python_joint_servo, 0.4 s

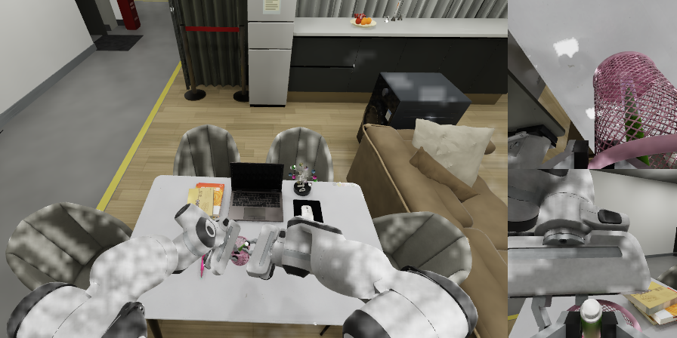R joints 14 -2 11 -150 125 122 -108, 408 19 263, 32 93 -20, 94 -33 -1, 13. L joints -3 -5 -17 -145 -54 128 -10, 388 61 225, -17 -60 -78, 96 -28 0, 8. Camera -44 -16 1135, 70 1 -71, 1 -100 0
right.servo_j([0.250, -0.030, 0.194, -2.620, 2.180, 2.130, -1.891])
right.gripper.move(0.013)
left.servo_j([-0.056, -0.094, -0.296, -2.522, -0.938, 2.230, -0.180])
left.gripper.move(0.008)

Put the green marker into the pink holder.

right.servo_j([0.251, 0.034, 0.196, -2.577, 2.183, 2.124, -1.917])
right.gripper.move(0.000)
left.gripper.move(0.000)
